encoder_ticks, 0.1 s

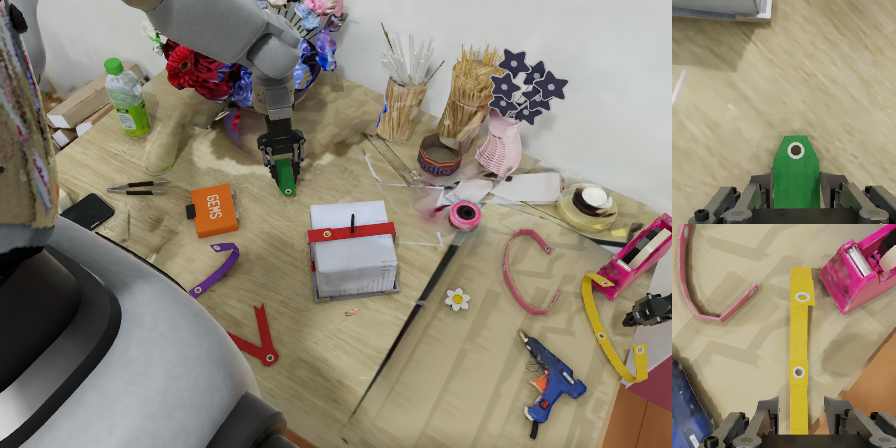R joints 46 33 -113 76 69 -36 -38, 529 -438 114, 18 15 -97, 64 -77 0, 31. L joints 144 70 -49 -65 -37 -28 43, 536 232 30, -11 -11 -99, -69 72 0, 34. Camera -14 -225 848, 50 31 -81, 52 -85 0
2571,2420,758,2913,2834,1636,1619,31,3687,2846,1489,1304,1624,1734,2537,34

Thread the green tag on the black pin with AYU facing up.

2571,2420,758,2913,2834,1636,1619,33,3700,2841,1474,1311,1638,1740,2539,30
